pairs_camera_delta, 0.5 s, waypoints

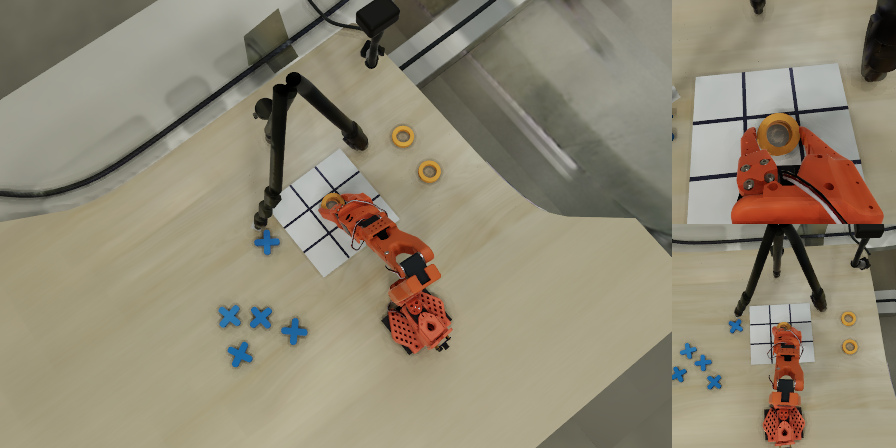R 0 -39 1194, -35 -31 88, 84 -52 15, 40. Camera 1166, 0 -26 -96

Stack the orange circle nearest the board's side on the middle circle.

position x=-2 y=+3 z=+0 rotation rx=+0.1 ry=-0.2 rz=-0.4 grip=-15
